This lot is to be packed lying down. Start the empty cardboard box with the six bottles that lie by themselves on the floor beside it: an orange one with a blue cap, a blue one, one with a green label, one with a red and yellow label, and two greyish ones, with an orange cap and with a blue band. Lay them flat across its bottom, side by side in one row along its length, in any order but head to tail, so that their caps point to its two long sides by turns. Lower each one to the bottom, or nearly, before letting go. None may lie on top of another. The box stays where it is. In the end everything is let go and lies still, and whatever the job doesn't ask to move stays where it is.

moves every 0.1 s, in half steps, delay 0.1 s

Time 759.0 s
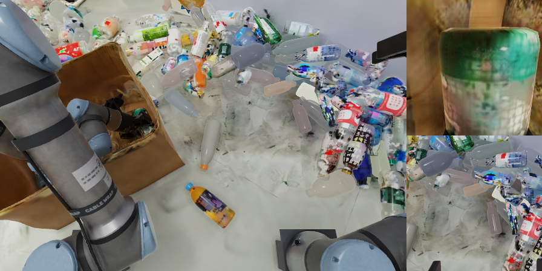C567 R590584328499590543600500502087 L444719351551584516573447543067

L503504500
hold
hold
hold
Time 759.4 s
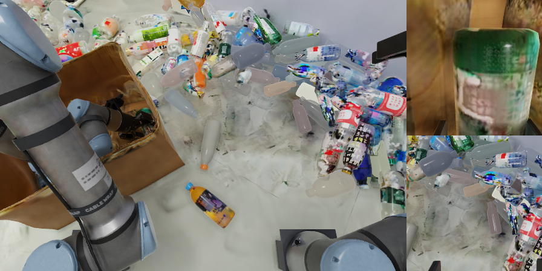C567 R590584328499590543600500502087 L445720351551584516573447543074

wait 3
L490486499
L482472496
L469442489
L459418481497500500500
L462380464493498501500
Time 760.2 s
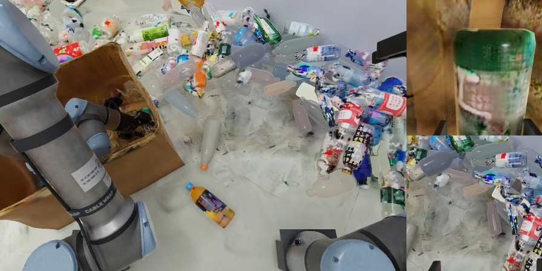C567 R590584328499590543600500502087 L443717351551584516573447543074

L466352449486498503500
L485330433480498506500
L499318422476498507500
L513310417473496510514
